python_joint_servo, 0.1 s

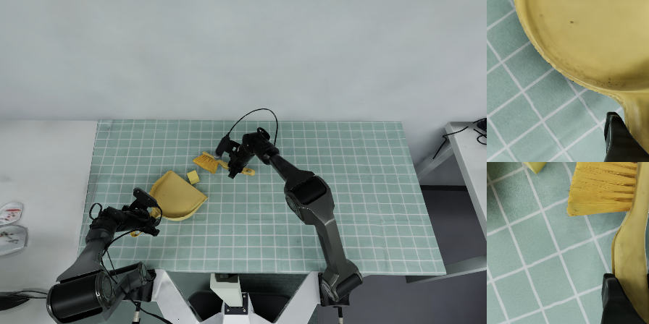R joints 32 130 -102 19 53 -46, 398 22 51, 6 33 -94, 93 -36 -6, 22. L joints 16 67 -19 -35 36 78, 191 281 61, 31 -24 -92, -57 -82 2, 25. Camera -90 -37 1031, 46 2 -89, 2 -100 -1
right.servo_j([0.560, 2.264, -1.786, 0.332, 0.923, -0.798])
right.gripper.move(0.022)
left.servo_j([0.277, 1.175, -0.335, -0.604, 0.631, 1.365])
left.gripper.move(0.025)

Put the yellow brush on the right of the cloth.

right.servo_j([0.560, 2.246, -1.796, 0.344, 0.936, -0.813])
right.gripper.move(0.000)
left.gripper.move(0.012)
